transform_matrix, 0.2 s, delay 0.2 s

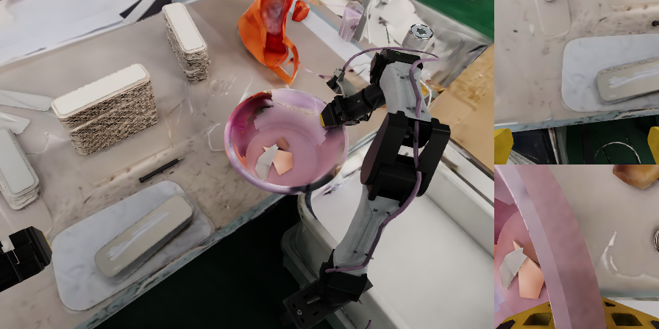R 349 -436 151, 37 39 -84, -7 -89 -44, 18. L 274 278 312, 47 0 -88, 3 -100 1, 94. Camera 9 22 811, 42 -27 -86, -48 -88 4
right matrix: 0.928 -0.068 0.367 0.349 -0.220 -0.894 0.391 -0.436 0.302 -0.443 -0.844 0.151; gripper: 0.018
left matrix: 0.885 0.025 0.466 0.274 0.027 -1.000 0.004 0.278 0.466 0.009 -0.885 0.312; gripper: 0.094

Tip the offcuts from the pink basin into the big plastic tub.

right matrix: 0.925 -0.132 0.357 0.248 -0.231 -0.940 0.251 -0.483 0.303 -0.314 -0.900 0.187; gripper: 0.000
left matrix: 0.884 0.025 0.466 0.274 0.027 -1.000 0.003 0.277 0.466 0.009 -0.885 0.312
